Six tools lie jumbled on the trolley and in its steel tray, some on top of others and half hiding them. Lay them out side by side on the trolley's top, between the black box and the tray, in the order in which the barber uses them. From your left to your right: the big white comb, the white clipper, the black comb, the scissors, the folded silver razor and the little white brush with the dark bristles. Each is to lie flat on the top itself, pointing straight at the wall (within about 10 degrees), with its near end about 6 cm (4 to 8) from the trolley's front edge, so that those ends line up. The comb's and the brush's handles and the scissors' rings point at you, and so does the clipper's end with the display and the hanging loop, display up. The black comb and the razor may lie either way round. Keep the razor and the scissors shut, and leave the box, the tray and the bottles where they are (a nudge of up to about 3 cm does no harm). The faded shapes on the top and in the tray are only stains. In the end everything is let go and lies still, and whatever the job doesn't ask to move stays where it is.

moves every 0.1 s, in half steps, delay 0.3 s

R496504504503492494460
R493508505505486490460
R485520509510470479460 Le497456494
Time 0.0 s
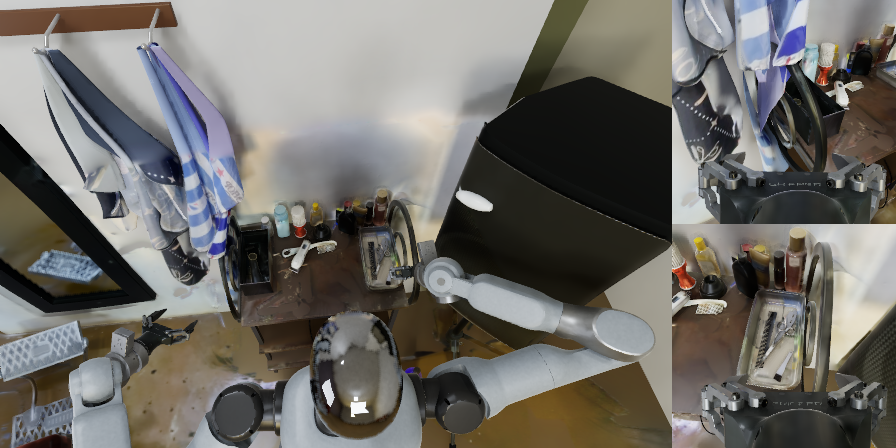C556 R563770390489583555597497523102e648693308 L394769352527557578595499468102e406735210

R479528512513456467460 Le495442491
R473538510514444457463e463448549
R471540513516438451475e451434556
R479536510513436447490 Le496460498
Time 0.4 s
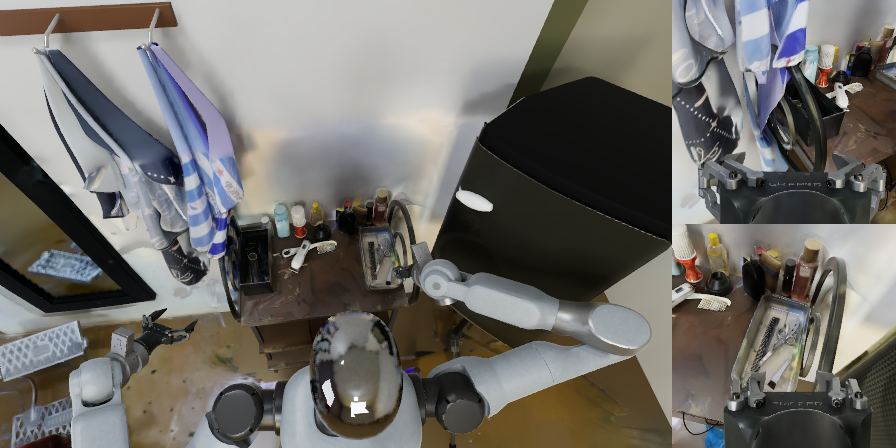C556 R560772394490579560589480542049e645689313 L394769352527557578595498468102e406731209

R483530507507438446500 Le496452496
R493522507501438448500e421400527
R499510508499436448500e406384514
R509500513499436448500
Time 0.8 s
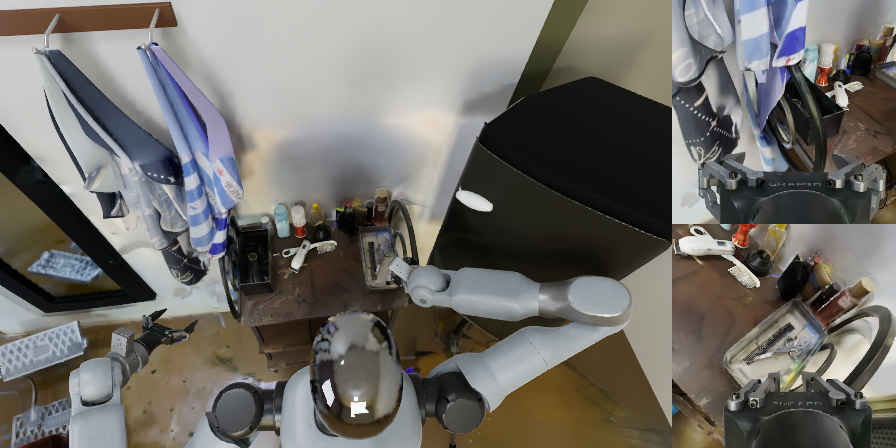C556 R554778397489577563548448571025e635677322 L394769352527557578595499468102e406727209

R507502511497436449500
R507500513496434451500e376400495
R505500512496432451500e368408494
R511498513496432451500 Le498486500
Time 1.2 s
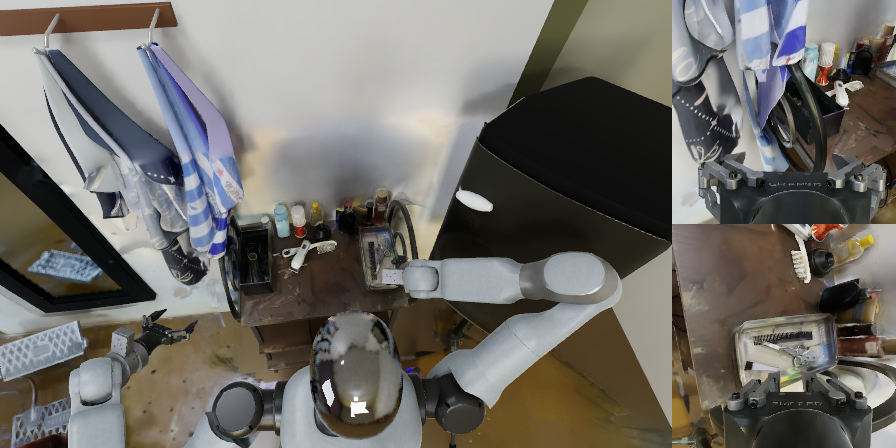C556 R551779398488582556488443582025e617658324 L394769352527557578595499468102e405724209

R507502511496432455500 Le498486500
R505500512496430459500 L512498503498500500460
R505502511493428461500 L523494508496502498460
R505500514495428463500 L555486517490504495460
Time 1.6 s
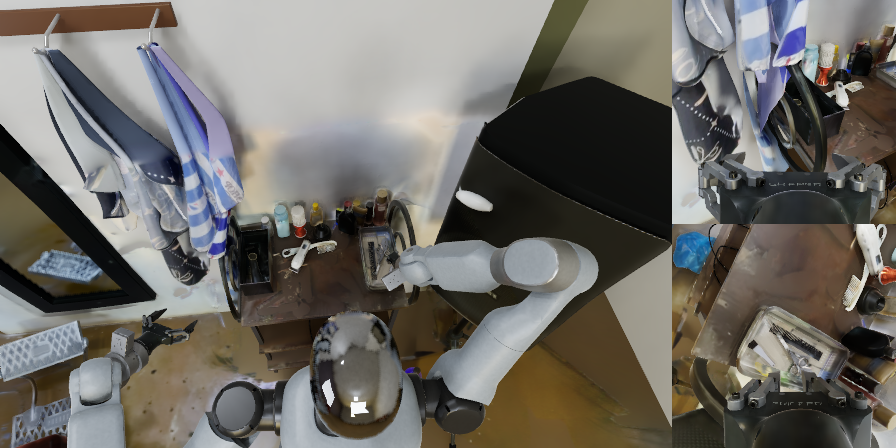C556 R550780399490588547433459562025e597645324 L394769352527557578595499468102e405723209

R503500512495426463500e495506514 L574482523487506493469
R501504510497426466500e510512519 L602476531485510491481
R495506510497428470500 L607476534483508490491e445432551
R497512508497428466500 L609488542487508493500e442408563
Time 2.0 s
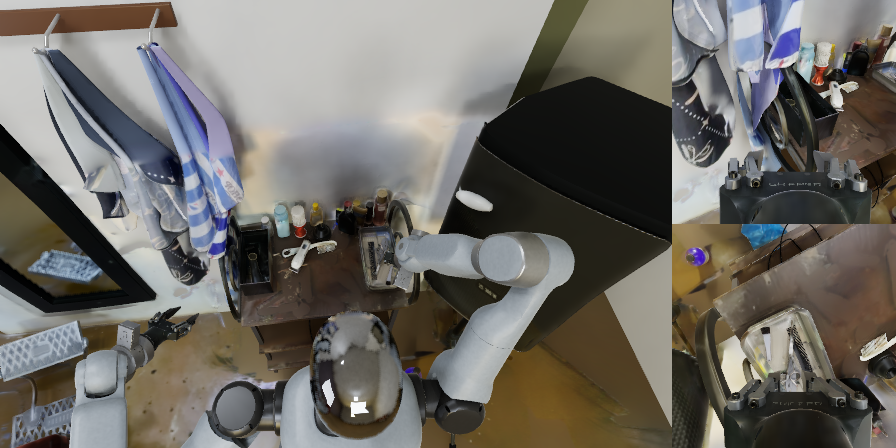C556 R550781400492593537402486515025e587642325 L403767355530560574594493467051e400720213

R501514512499426464500e502516526 L602506545486508495500
R501516508499426464500e513522531 L595520557490506497500
R497516508499430466500 L587532564496506502500
R497518506497428464500 L584540568
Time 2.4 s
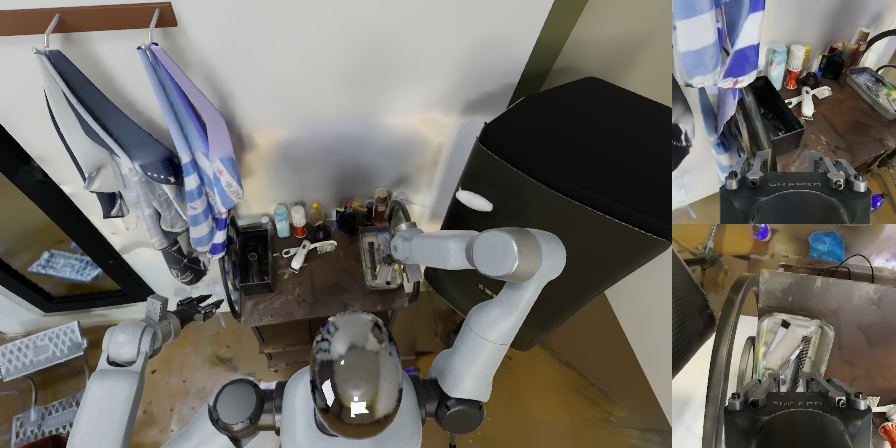C556 R550784401498594533409512460025e586644329 L424764364538565566592483464043e389711226

R499520506495426461500e483516529 L584542572
R501518506493428461500e483516529 L584546574496502500500
R497518506491428463500 L582546574e465542645
R499518508489428463500 L577544575498502500500
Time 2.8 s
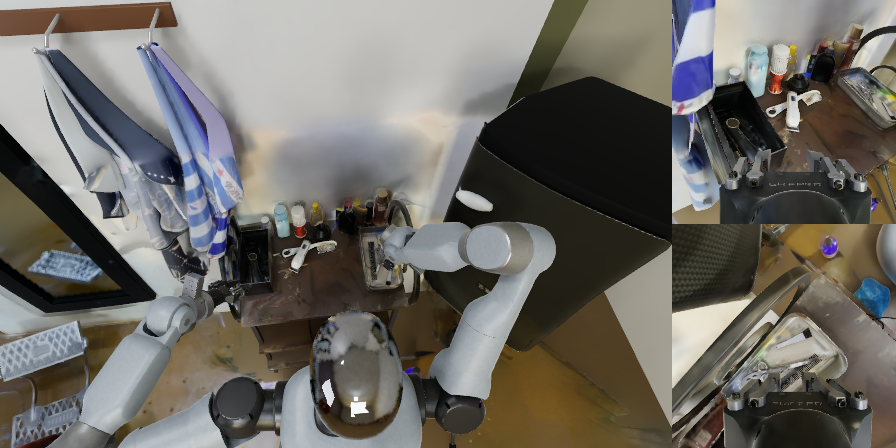C556 R551787402507594533449531420025e584647334 L440770380538566565591484462043e376711250

R501520506487428463500 L575544577
R509530509485428467500e469518527 L565552580492502503500
R511542511481428470500e483528535 L557560581484502505500
R509558511476428478500 L542566592477500510500
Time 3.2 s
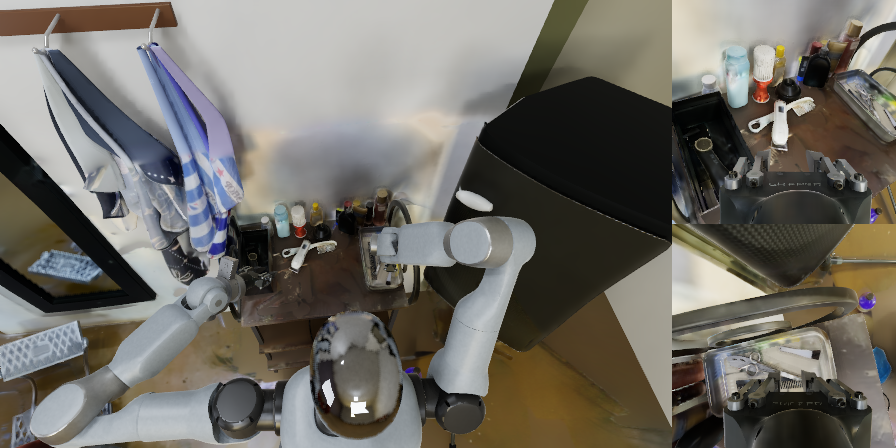C556 R552791402515594532507531405025e577649339 L457778396539567564591484461043e371718280

R511568511476426482500 L529574597469500513500e557464670
R513570507473426488500e510548547 L519576600465500515500e583398674
R510570503473424489500e526554549 L501576604464498521500
R506560505478434496500 L490570585468496519500
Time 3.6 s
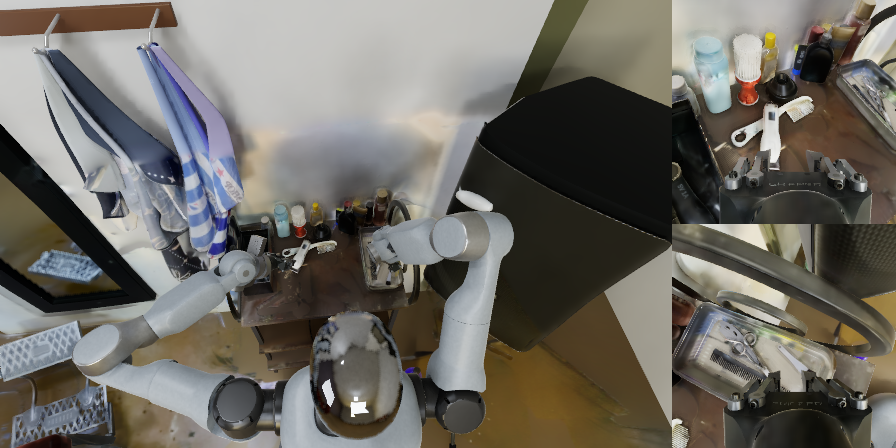C556 R554801405515595526562512422025e573655345 L470791412537578550590482460043e380716313

R502552500480442496500 L484562569474496518500
R504534502486460499500e520534524 L480548540481496512500
R502524502492474499500e525526516 L482530524489498509500e585450542
R500512502496490502500 L483516511495498506500e541474518
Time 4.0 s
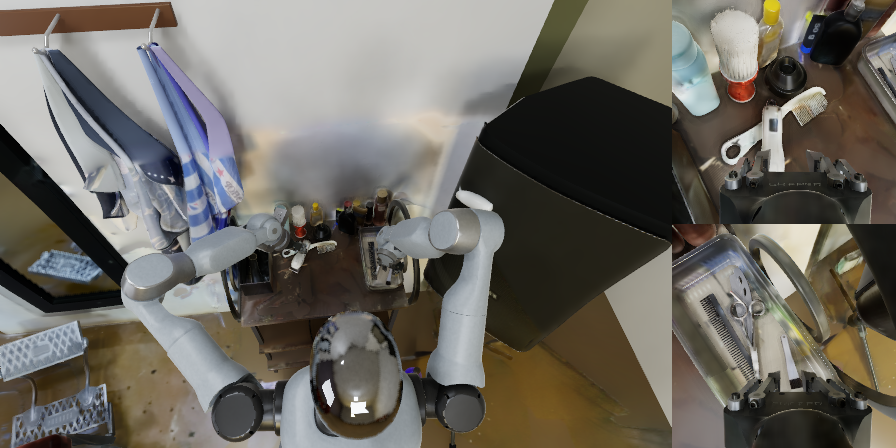C556 R556813405510598516593497462025e574663353 L474805426528592529591483463043e401696341

R496504500 L491506505
L496504502
L498506500
L498506498
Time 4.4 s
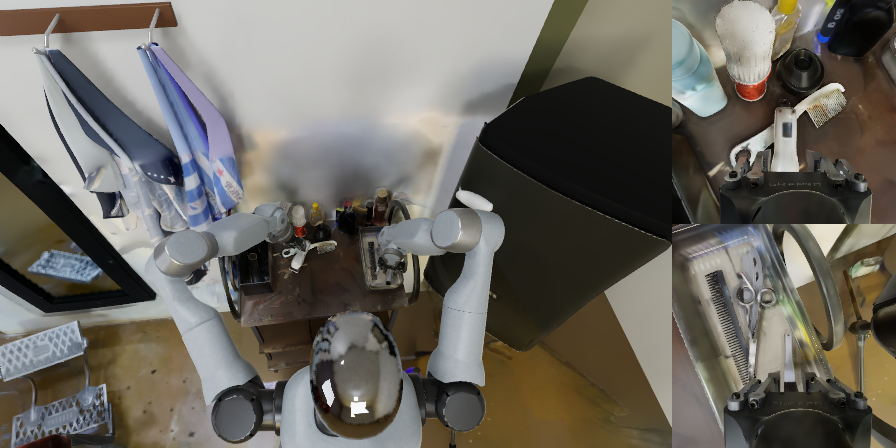C556 R556816406508599513596495473025e577667355 L472808430524594524592486464043e414688348

L500504498
hold
hold
hold
hold
